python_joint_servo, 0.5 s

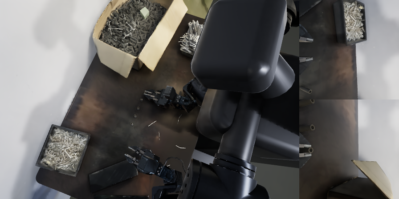R joints 12 -21 63 -83 -16 -23 -58, 269 -51 19, 94 0 -34, 0 -100 0, 9. L joints 3 74 -81 -124 39 -29 59, 230 239 122, 87 -8 -49, -9 -100 0, 26. Camera 162 197 953, 9 -23 -97, -93 -36 0
right.servo_j([0.208, -0.367, 1.095, -1.441, -0.288, -0.395, -1.007])
right.gripper.move(0.009)
left.servo_j([0.058, 1.296, -1.415, -2.166, 0.679, -0.498, 1.031])
left.gripper.move(0.026)

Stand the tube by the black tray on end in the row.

right.servo_j([0.208, -0.370, 1.094, -1.443, -0.290, -0.394, -1.005])
right.gripper.move(0.027)
left.gripper.move(0.027)
